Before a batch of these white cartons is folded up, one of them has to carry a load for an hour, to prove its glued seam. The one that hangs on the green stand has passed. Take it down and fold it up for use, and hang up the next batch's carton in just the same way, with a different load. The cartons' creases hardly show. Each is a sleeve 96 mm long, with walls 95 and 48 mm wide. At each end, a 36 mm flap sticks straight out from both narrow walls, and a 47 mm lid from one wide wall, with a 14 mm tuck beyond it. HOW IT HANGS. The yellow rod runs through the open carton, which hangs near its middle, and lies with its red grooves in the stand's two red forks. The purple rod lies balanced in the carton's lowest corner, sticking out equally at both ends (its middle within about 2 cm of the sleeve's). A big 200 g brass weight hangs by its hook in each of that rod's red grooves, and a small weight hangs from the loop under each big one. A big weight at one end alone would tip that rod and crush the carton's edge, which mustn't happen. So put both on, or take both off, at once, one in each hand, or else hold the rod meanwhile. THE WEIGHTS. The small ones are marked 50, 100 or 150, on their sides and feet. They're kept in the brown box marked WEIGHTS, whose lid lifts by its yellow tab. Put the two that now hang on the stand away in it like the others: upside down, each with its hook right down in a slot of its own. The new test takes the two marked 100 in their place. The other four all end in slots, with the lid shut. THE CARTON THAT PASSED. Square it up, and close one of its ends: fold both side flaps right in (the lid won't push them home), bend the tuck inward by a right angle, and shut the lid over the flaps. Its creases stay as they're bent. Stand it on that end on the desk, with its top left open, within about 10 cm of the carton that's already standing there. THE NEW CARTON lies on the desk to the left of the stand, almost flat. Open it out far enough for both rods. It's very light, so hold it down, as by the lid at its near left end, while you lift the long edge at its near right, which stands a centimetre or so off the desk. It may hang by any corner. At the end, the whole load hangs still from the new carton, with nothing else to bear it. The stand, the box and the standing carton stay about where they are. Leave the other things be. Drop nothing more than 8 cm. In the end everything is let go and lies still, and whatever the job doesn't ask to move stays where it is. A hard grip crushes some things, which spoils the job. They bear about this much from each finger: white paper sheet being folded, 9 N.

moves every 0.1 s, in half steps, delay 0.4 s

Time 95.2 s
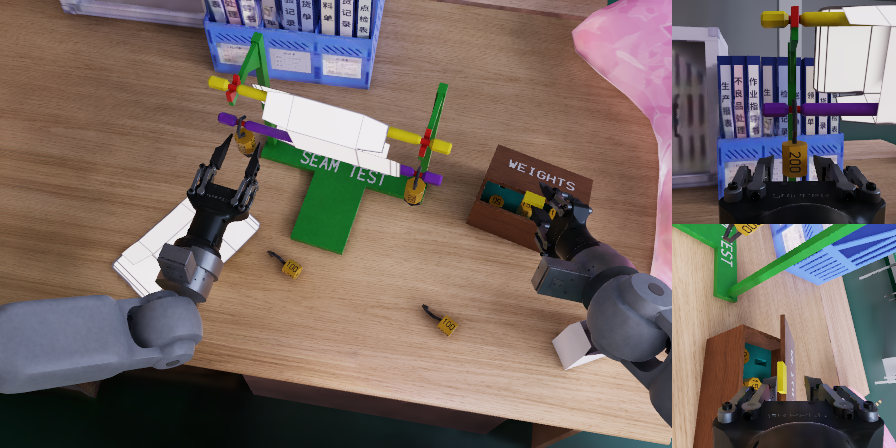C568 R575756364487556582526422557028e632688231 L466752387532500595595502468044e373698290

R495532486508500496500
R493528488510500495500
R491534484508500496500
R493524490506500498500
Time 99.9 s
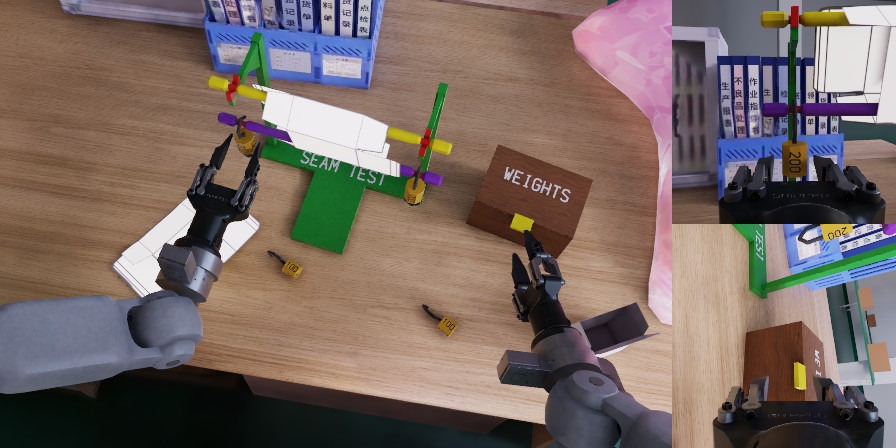C568 R570770351491539592520410540048e631696229 L466752387532500595595502468044e373698290

R380480497510516566500e447612523
R415488491505524562500e444608509
R447496489503524550500e450590499
R471504490500516532500e466556494
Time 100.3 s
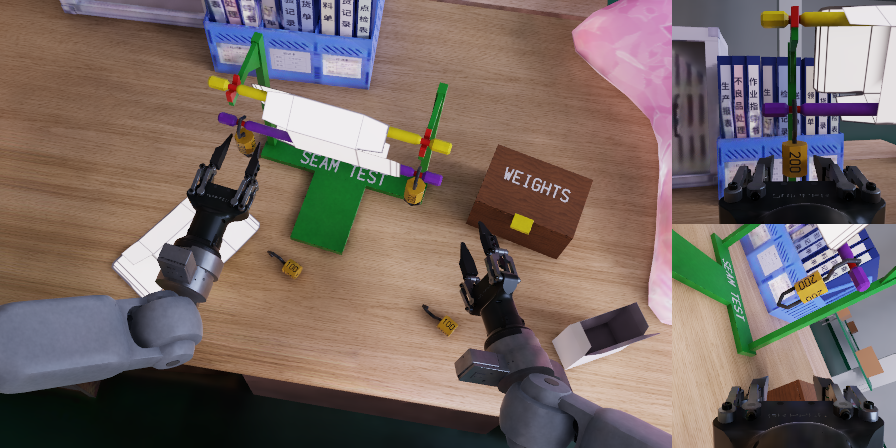C568 R545765354482523596551419529048e626710234 L466752387532500595595502468044e373698290

R492504494499506512500e486522497
hold
hold
hold
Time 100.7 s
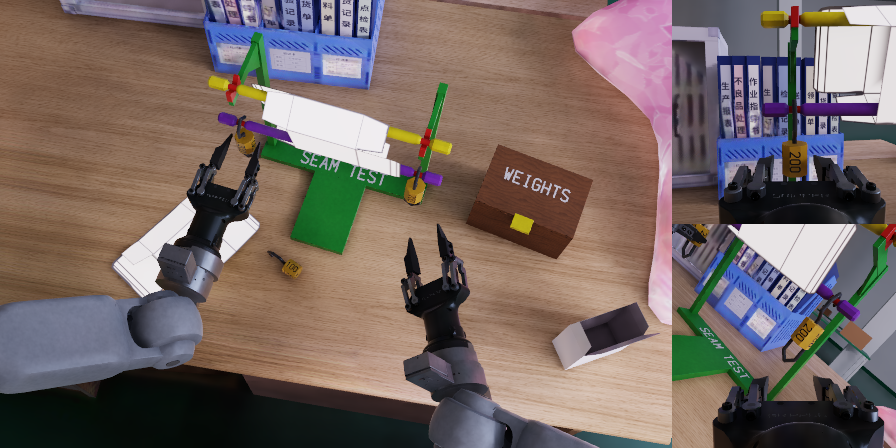C568 R532763352490515598580442517048e618726237 L466752387532500595595502468044e373698290

hold
R495490510504504508500e488512507
R484464537516516527500e459540526
R475442561527530549500e421570549
R480442565528540563500e389586558
R493468550520546567500e377582551
